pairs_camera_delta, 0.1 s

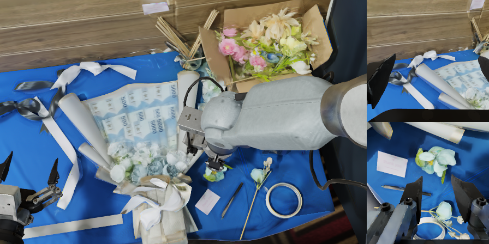R 80 95 1108, 0 33 94, 35 -88 31, 33. L -305 70 934, 12 -81 57, 99 11 -4, 92. Camera 1182, 0 -34 -94

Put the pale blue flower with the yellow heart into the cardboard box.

R: position x=+0 y=+2 z=+2 rotation rx=+0.0 ry=+0.1 rz=-0.2 grip=+1
